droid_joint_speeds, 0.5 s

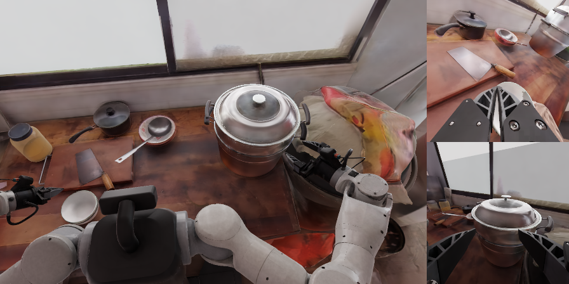R joints -18 46 7 -96 89 -4 66, 257 -508 355, 85 47 -26, 49 -87 2, 80. L joints 145 -32 -147 -104 -46 40 -64, 310 387 154, 49 -60 -63, -54 -78 32, 0. Camera -202 -165 1073, 59 -7 -80, -12 -99 0

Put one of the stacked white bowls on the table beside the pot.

[0.00, 0.00, 0.00, 0.00, 0.00, 0.00, 0.00, 0.00, -0.01, -0.03, 0.17, 0.02, 0.00, -0.13, 0.10, 0.66]
